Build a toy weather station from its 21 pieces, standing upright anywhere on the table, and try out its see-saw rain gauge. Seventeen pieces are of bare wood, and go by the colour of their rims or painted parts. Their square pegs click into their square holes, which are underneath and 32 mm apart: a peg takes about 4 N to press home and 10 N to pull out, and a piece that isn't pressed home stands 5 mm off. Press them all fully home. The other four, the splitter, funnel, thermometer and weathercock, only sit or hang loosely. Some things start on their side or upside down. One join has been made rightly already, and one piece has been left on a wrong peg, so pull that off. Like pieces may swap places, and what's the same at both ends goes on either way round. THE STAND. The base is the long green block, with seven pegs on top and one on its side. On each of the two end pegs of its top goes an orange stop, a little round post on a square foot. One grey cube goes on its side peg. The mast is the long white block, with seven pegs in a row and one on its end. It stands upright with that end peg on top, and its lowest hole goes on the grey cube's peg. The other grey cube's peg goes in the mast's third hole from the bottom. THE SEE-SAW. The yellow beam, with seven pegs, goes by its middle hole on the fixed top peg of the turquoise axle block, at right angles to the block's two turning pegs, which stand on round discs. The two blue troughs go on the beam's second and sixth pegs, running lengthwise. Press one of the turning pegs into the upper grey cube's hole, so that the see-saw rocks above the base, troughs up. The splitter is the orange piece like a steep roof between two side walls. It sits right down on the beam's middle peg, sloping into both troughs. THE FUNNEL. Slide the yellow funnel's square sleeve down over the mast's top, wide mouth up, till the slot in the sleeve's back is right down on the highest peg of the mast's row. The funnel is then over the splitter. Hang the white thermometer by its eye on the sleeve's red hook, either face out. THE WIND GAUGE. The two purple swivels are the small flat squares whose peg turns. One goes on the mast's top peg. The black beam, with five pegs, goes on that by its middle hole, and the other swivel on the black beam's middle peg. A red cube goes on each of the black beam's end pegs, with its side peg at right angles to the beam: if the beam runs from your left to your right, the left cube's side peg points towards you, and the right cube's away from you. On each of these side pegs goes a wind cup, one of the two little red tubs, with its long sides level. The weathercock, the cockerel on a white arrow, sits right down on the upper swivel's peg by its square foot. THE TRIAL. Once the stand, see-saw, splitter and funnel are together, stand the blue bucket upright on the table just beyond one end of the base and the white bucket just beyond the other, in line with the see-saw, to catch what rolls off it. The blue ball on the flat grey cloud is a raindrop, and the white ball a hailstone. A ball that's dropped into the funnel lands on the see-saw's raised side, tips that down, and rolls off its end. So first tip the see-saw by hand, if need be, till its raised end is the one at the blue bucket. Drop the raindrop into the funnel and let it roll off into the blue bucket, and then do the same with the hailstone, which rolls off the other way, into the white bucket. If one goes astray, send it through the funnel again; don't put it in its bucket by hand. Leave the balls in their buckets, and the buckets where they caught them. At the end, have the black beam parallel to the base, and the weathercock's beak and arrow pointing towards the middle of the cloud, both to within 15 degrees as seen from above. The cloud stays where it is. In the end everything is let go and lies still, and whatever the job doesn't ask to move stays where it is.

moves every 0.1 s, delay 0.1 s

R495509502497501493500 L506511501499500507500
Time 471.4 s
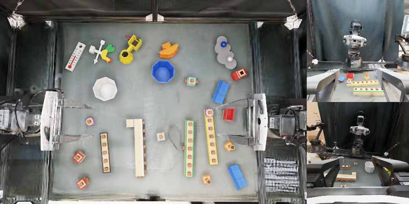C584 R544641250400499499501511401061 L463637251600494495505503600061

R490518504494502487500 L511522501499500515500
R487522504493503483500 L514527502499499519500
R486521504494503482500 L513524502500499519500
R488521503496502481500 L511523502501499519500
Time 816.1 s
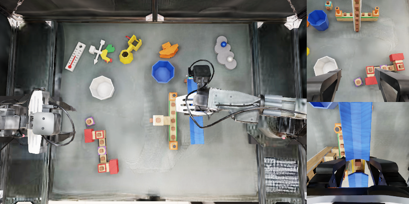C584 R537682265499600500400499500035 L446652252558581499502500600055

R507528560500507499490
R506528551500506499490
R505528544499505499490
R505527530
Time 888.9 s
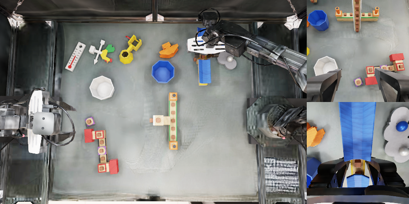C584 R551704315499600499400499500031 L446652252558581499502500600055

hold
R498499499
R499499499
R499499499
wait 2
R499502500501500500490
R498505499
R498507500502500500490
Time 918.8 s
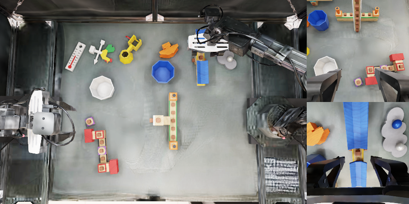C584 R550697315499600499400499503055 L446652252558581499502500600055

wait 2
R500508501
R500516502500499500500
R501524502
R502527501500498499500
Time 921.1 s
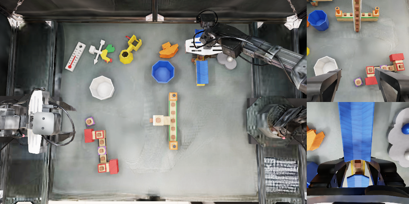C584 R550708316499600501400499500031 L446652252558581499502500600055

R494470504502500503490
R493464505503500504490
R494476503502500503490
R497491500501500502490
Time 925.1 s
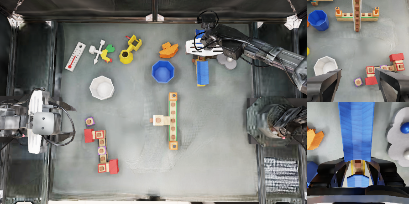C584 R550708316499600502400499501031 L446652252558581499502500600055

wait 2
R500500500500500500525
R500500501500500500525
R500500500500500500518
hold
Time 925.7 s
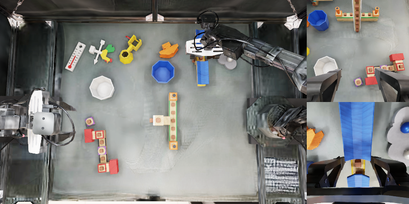C584 R550708316499600502400499501054 L446652252558581499502500600055

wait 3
R498490503501500502500
R494480506502500503500
R494471506502500503500
R495465505502500503500
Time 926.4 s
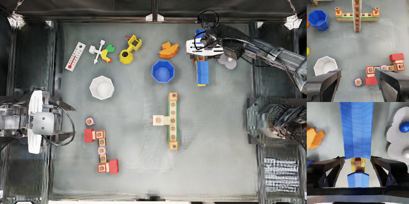C584 R550706316499600502400499501055 L446652252558581499502500600055

R497468503
R499471501500501501500
R499477501
R499482501499501501500
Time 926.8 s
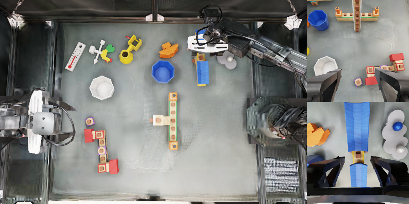C584 R550698315499600501400499501055 L446652252558581499502500600055

R499495501
R500504501499501501500
R500505502
R501504501
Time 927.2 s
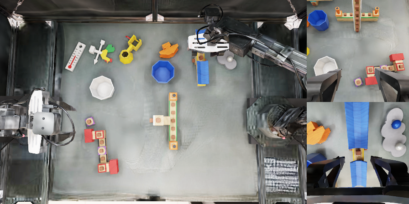C584 R550697315499600500400499502055 L446652252558581499502500600055

R502502501
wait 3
R502501501
hold
hold
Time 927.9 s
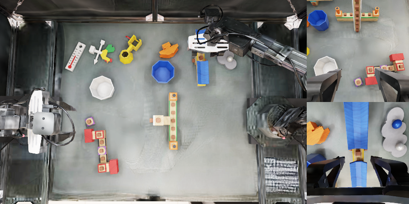C584 R550697315499600500400499502055 L446652252558581499502500600055

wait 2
R500508501
R499516501500499500500
R500523501
R500526501500499500500
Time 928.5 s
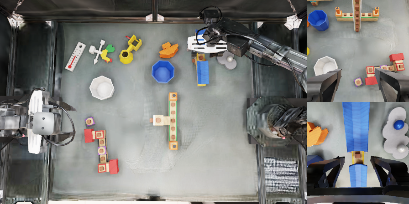C584 R550701315499600500400499501055 L446652252558581499502500600055

R500523501
R500517500
R500508500500500500462
R500503500501500500462
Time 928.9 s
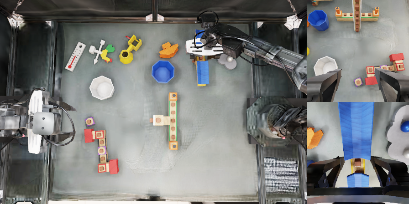C584 R550708315499600499400499501049 L446652252558581499502500600055

R500500500501500500476
R500500500500500500487
R500500500500500500487
R500500500500500500487
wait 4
R497489503502500501490
R494478506503500502490
R494470505503499503490
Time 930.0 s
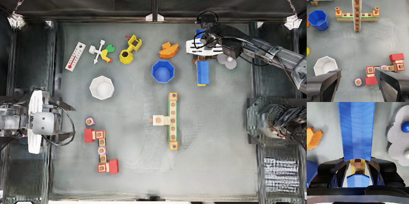C584 R550708315500600500400500500031 L446652252558581499502500600055

R493464505503499503490
R497480500501499501490
R501497497499499499490
R499505498
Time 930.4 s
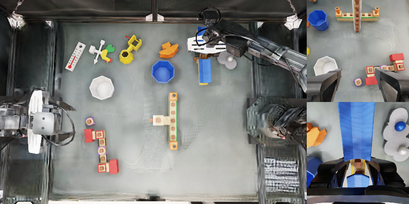C584 R550702315499600500400499500031 L446652252558581499502500600055

R499510498
R499507499
R499503499
hold
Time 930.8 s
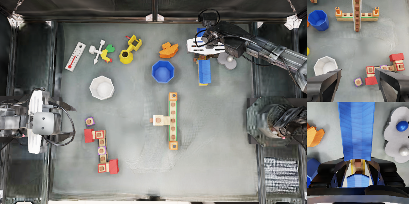C584 R551705315500600500400500500031 L446652252558581499502500600055

R499499499
R499499499
R499499499
R499499499
R498502499
R498505499501501501490
R497507499
R497508499502501501490
R498508498
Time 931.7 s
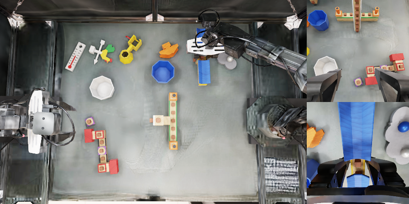C584 R550706315499600501400499500031 L446652252558581499502500600055

R498508499
R498505499
R499503499
R499501499
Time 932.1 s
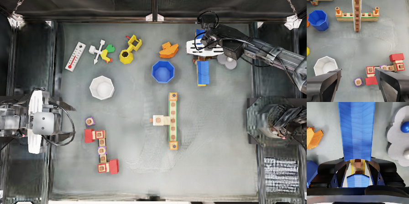C584 R550708315499600501400499500031 L446652252558581499502500600055

R499501499
R499501499
R499501499
R499501498
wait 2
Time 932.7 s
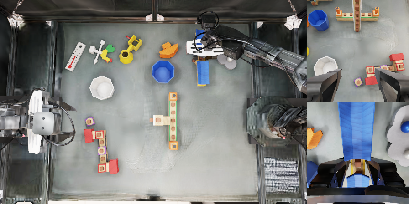C584 R550708315499600502400499501031 L446652252558581499502500600055

hold
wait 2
R499500499500500500525
R499500500500500500525
R500500499499500500518
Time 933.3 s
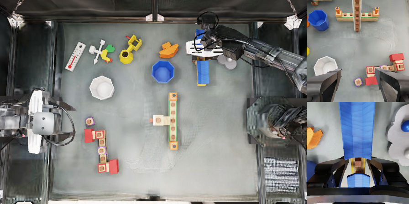C584 R550709315499600502400499501045 L446652252558581499502500600055

R501499502
R501499502
R502500502
R501499502
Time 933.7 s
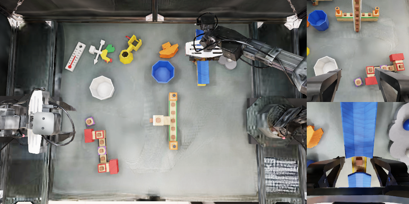C584 R550709314499600501400499501055 L446652252558581499502500600055

R498489505502500501500
R494479508503500502500
R494470508503500503500
R496465506503500503500
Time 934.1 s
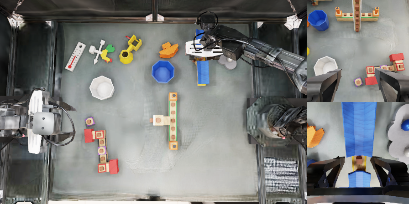C584 R549706315499600501400499500055 L446652252558581499502500600055

R498467504501500502500
R500470503
R501477503500501501500
R501482503500501501500
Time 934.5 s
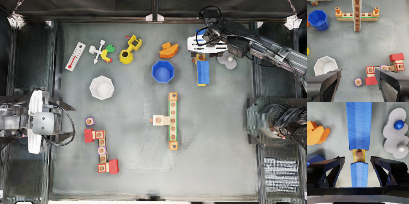C584 R550698315499600501400499501055 L446652252558581499502500600055

R501494503500501500500
R501504502500501500500
R500504502
R501503501
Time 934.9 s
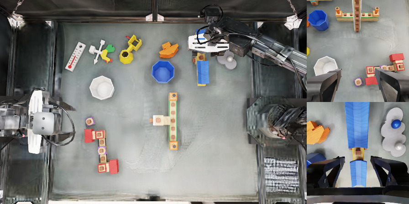C584 R550697315499600500400499501055 L446652252558581499502500600055

R502502501
R502501501
R502501501
R502501501
R501501500
hold
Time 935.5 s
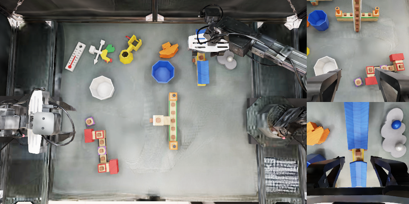C584 R550697315499600500400499502055 L446652252558581499502500600055

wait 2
R500509500
R500517501500499500500
R500524501
R500527502500498500500
R500522502
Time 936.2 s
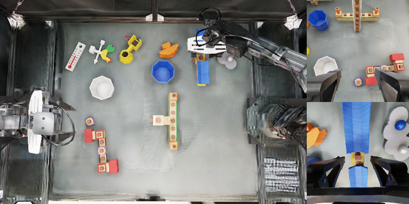C584 R550703315499600500400499501055 L446652252558581499502500600055

R500516500
R500508500500500500462
R500504500500500500462
R500501500500500500476
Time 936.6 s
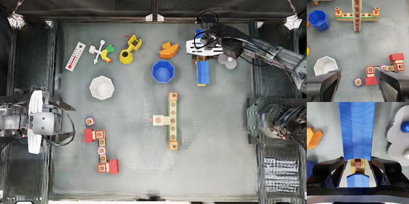C584 R550708315499600500400499500037 L446652252558581499502500600055

R500500499500500500487
R500500500500500500487
R500500499500499500487
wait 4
R497489503501500501490
R494478507502500503490
R494470505502500503490
R493464506503500503490
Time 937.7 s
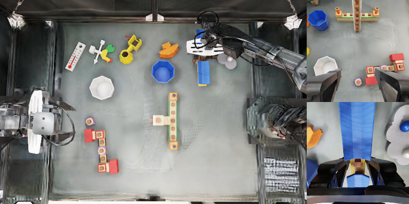C584 R550707315499600499400499500031 L446652252558581499502500600055

R498481502501500501490
R501497498500499499490
R500505499
R499510499
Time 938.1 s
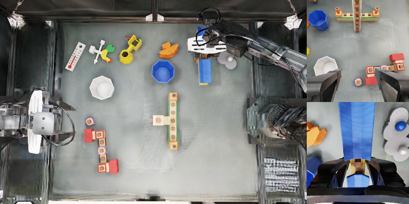C584 R550702315499600500400499500031 L446652252558581499502500600055

R499508499
R499503499
hold
hold
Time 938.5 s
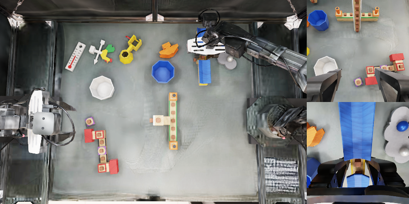C584 R551705315500600500400500499031 L446652252558581499502500600055

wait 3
R498502499
R497505500501501500490
R497507500
R498509499501502500490
R499508498
R500508499
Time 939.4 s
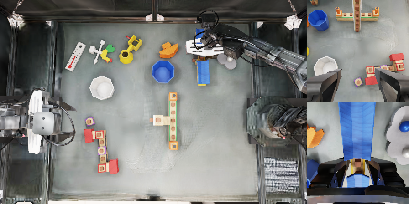C584 R550707315500600501400500500031 L446652252558581499502500600055

R499505499
R499503499
hold
hold
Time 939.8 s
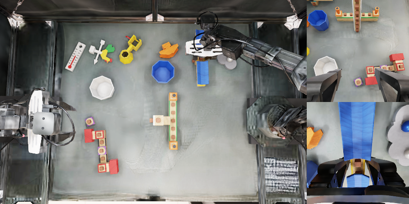C584 R550708315500600501400500500031 L446652252558581499502500600055

hold
R500500499500500500525
R500500499500500500525
R500500499500500500518
hold
